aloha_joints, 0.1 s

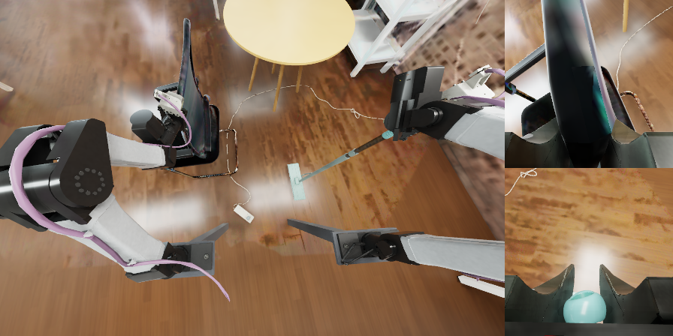R joints 2 95 62 -27 63 57, 359 -432 1067, 27 -88 -40, -96 -30 0, 23. L joints 6 126 51 65 19 22, 527 326 968, 96 -22 -17, -26 -91 -31, 19. Camera 134 81 1452, 28 -4 -96, -6 -100 2
[0.111, 2.206, 0.890, 1.136, 0.331, 0.386, 0.22, 0.043, 1.656, 1.075, -0.465, 1.092, 0.987, 0.26]

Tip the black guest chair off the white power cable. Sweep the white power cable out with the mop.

[0.168, 2.205, 0.887, 1.103, 0.340, 0.277, 0.00, 0.122, 1.522, 1.049, -0.444, 1.188, 1.020, 0.00]
